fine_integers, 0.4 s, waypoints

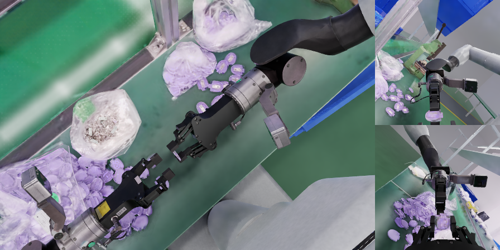R 257 4 156, 1 100 -1, 71 -1 71, 25. L 255 55 156, 0 -100 0, -71 0 71, 49. Camera 200 41 760, 14 -13 -98, -66 -75 1
25728,361,15556,-7460,-17637,-17638,2518,25511,5473,15606,14815,-6167,6098,4871

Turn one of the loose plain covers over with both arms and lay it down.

25799,276,15558,-7476,-17660,-17613,1464,25766,1805,15206,14785,-6211,6083,4724
